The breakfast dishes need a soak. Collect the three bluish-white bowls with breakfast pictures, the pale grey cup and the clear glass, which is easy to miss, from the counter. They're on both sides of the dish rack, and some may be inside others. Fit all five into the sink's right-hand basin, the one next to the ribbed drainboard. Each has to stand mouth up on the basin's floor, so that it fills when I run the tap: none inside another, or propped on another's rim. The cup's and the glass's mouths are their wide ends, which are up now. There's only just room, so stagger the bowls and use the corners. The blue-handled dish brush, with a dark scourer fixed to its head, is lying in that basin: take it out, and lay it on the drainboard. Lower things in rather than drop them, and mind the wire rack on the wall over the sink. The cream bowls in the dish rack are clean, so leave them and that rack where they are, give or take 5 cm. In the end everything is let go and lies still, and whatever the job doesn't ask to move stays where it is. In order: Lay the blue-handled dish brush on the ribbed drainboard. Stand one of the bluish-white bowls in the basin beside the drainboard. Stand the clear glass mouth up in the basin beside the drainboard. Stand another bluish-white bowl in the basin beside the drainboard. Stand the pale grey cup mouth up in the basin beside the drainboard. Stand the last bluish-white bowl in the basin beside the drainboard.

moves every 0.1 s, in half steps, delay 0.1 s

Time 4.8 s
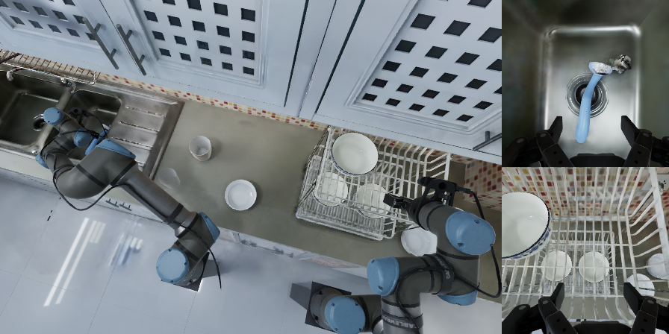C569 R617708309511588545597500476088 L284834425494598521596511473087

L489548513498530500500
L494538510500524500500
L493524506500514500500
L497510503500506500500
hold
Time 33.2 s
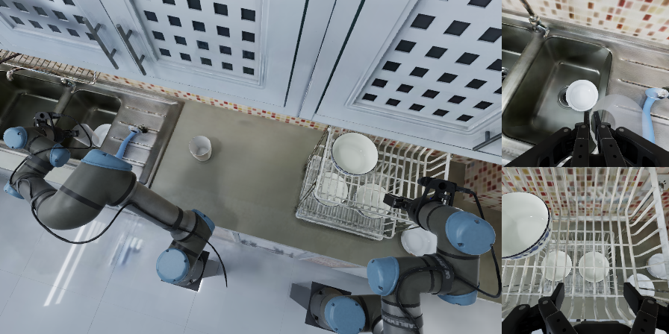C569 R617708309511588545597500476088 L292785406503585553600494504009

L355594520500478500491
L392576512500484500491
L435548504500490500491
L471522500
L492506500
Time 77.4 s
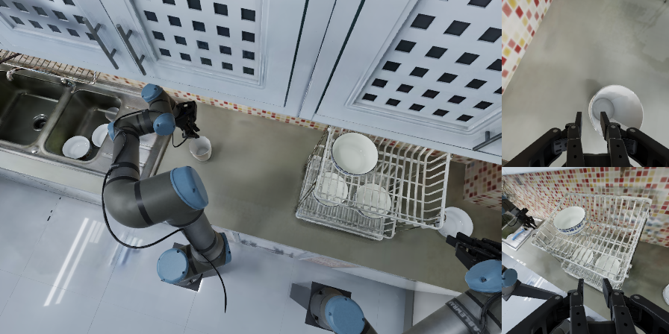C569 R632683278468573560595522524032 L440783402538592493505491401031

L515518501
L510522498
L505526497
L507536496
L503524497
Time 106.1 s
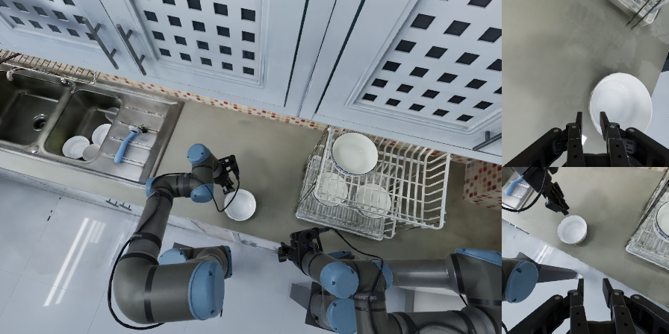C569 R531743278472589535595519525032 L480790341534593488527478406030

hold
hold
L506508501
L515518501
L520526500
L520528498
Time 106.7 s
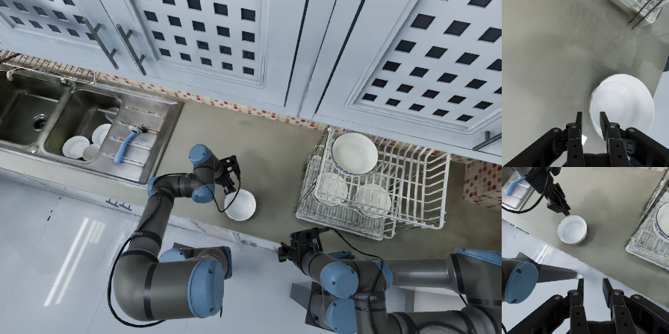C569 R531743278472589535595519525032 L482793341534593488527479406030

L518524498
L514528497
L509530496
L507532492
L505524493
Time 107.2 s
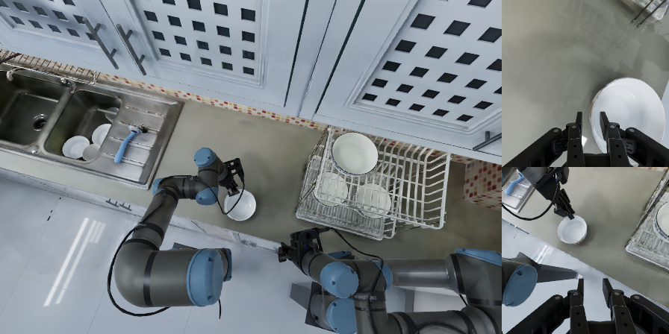C569 R531743278472589535595519525032 L484799341534593488527479406030

L505520495
L503512497500498500470
L503506497500498500470
L502502500500498500472
L500500500500500500488
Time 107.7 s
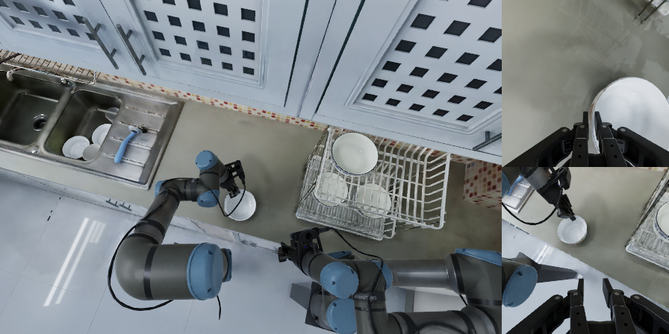C569 R531743278472589535595519525032 L485802340534593489528479406004

L500500500500500500495
L500500500500500500495
L495474505500496500495
L490450510500492500495
L482436518500486498495
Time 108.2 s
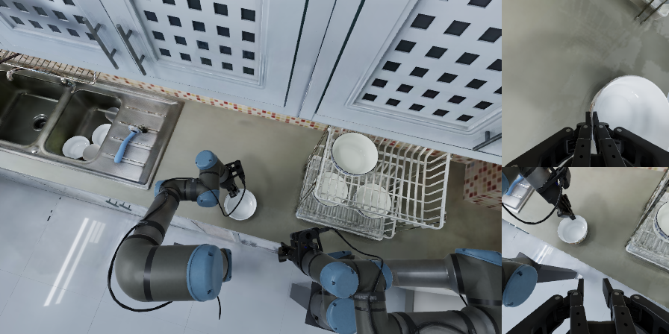C569 R531743278472589535595519525032 L484798340534593489530478407004

L477442524500484498495
L484464518500488498495
L493484508
hold
hold
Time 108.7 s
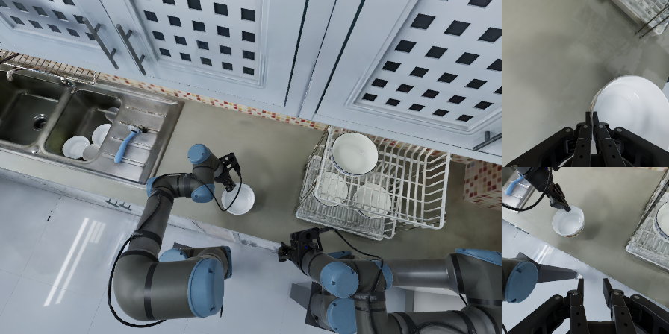C569 R531743278472589535595519525032 L481791343535593491536478409004

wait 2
L491496516500494500496
L464488561500480502496
L419476625500458502495
L362468682501436504496
L300464717500416502495
L356476645500442502495
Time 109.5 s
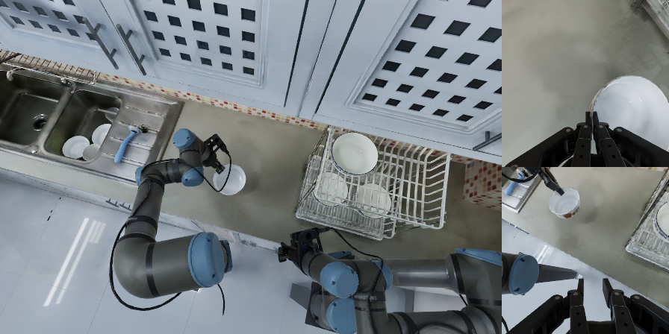C569 R531743278472589535595519525032 L459785373535594505567479429004

L313478646500436500496
L248478657500420500495
L272482635500430500495
L249490605502428498496
L190492588502418498496
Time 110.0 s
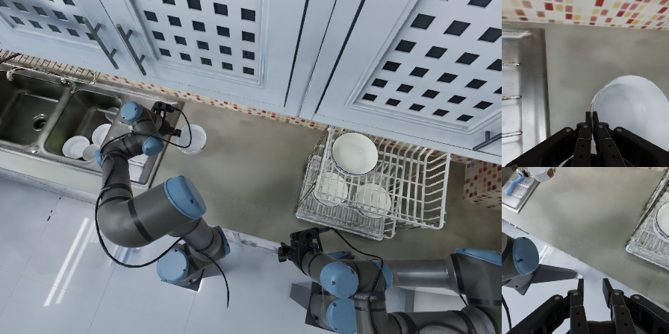C569 R531743278472589535595519525032 L414781402528594521593479470004

L222492574502426498496
L229502534502432498496
L200506505503426495496
L234504502503436497495
L273510475503446497496
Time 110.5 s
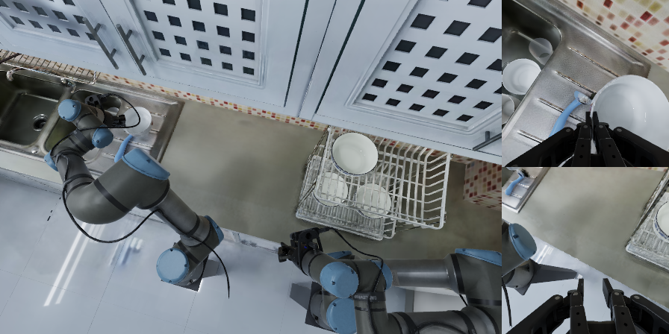C569 R531743278472589535595519525032 L340780412511592537592476532004

L282512460503448497496
L246514444505440497496
L349512458503462497495
L434506480502484500495
L485504495
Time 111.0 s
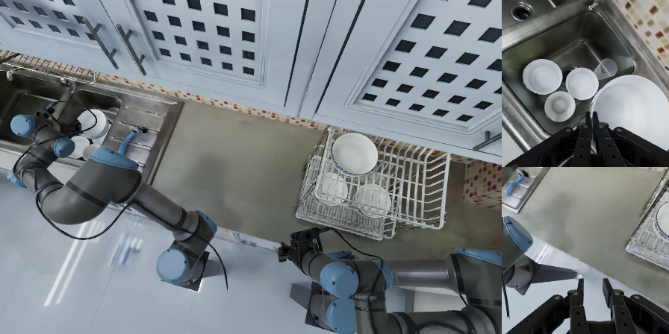C569 R531743278472589535595519525032 L303782404500591541577474559004

hold
hold
hold
hold
hold
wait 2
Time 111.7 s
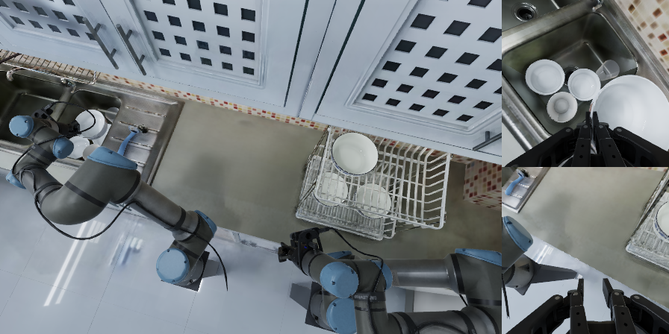C569 R531743278472589535595519525032 L302782404500591541577474558004

hold
L492506508500498500496
L471522527498490498495
L441546556496478499496
L418574584496468499495
L406600603498462500496
L406622613500456500495
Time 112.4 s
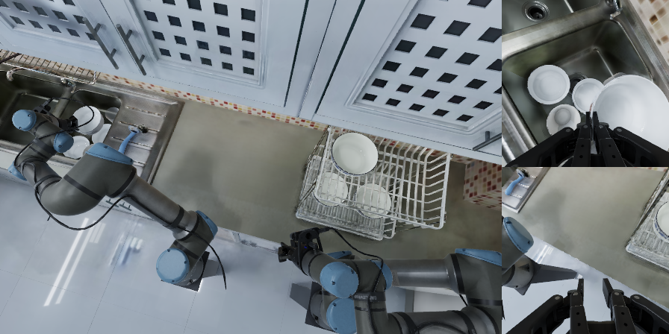C569 R531743278472589535595519525032 L289795417493592538565475572004

L415636615500454502495
L430644610502454502495
L448640598502456502495
L463626582504462501495
L479600560504470501495
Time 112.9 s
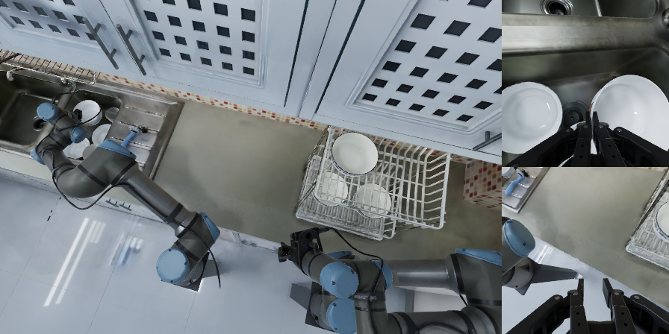C569 R531743278472589535595519525032 L274826441479592534536474590004

L490564537504482501495
L497526515502492502495
L499504506
hold
L498496502
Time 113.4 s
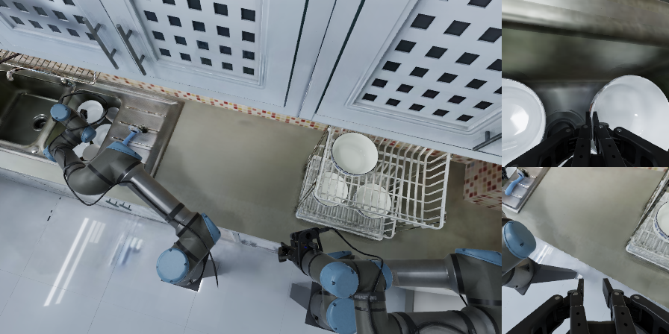C569 R531743278472589535595519525032 L272834445476591534529473592004

L498496502
L498496502
hold
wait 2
L500512502
L499524504500498498495
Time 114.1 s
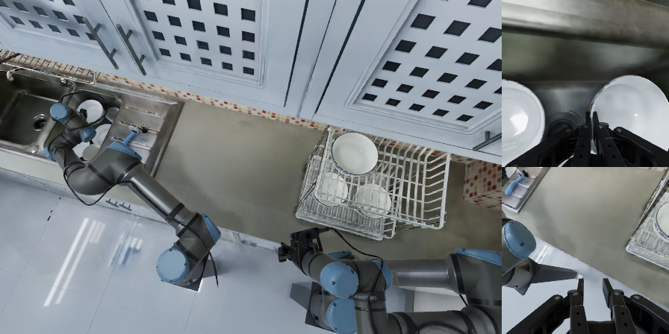C569 R531743278472589535595519525032 L272834446476591535529473592004

L497532507
L497532507
L499524504
L498524502
L498526500
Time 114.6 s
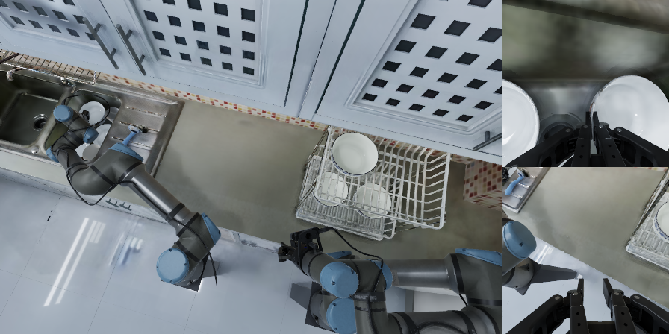C569 R531743278472589535595519525032 L272841447476591534528473592004

L500530500
L500522500
L500514500
L498510500
L498508500
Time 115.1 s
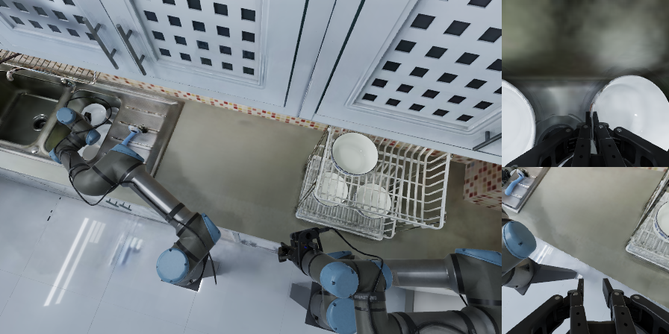C569 R531743278472589535595519525032 L272845447476591534528473592004

L500506500500500500517
L500504498500500500517
L502504498500500500517
L500502500500500500505
L502474489
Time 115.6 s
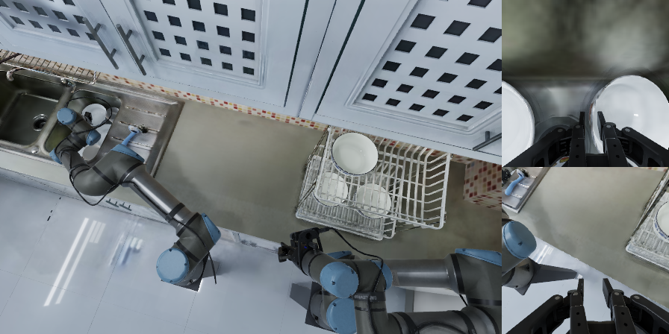C569 R531743278472589535595519525032 L272846447476591534528473592021

L504444483
L522412462494502499500
L536396451490502500500
L554394439486504501500
L560398439486504501500
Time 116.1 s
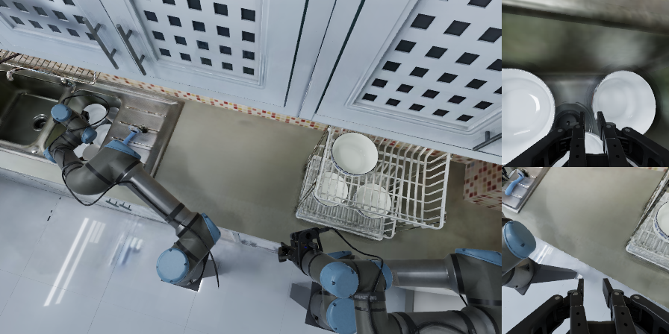C569 R531743278472589535595519525032 L278829438477593529529478593021

L564400439484504502506
L562400437484504500506
L564400437484504500507
L562400437484506500500
L564402439484506502500
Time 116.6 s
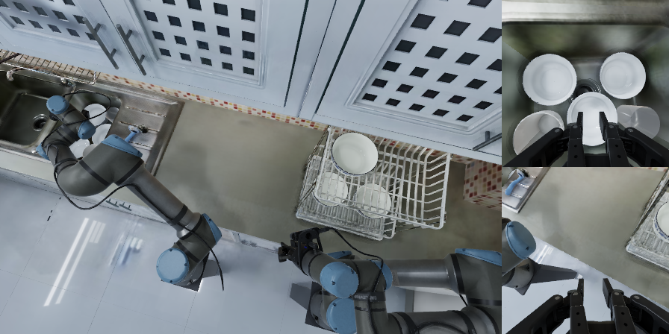C569 R531743278472589535595519525032 L293808423478596517533491594029

L562404439484506502500
L552420447486504501500
L542434458490502500500
L522464479
L510482492
